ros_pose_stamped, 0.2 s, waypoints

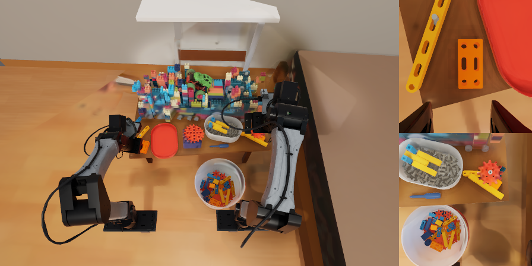R 275 -272 609, 48 0 -88, 1 -100 1, 98. L 306 233 384, 39 -9 -92, -17 -98 2, 46. Camera -122 -49 1233, 50 -1 -86, -1 -100 0
right_pose: {position: {x: 0.2746, y: -0.2721, z: 0.6093}, orientation: {x: 0.969, y: 0.007, z: 0.245, w: 0.001}}
right_gripper: {position: 0.0982}
left_pose: {position: {x: 0.3064, y: 0.2332, z: 0.3844}, orientation: {x: 0.976, y: -0.084, z: 0.200, w: 0.028}}
left_gripper: {position: 0.0457}

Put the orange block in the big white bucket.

left_pose: {position: {x: 0.3053, y: 0.2265, z: 0.3732}, orientation: {x: 0.976, y: -0.086, z: 0.194, w: 0.040}}
left_gripper: {position: 0.0447}
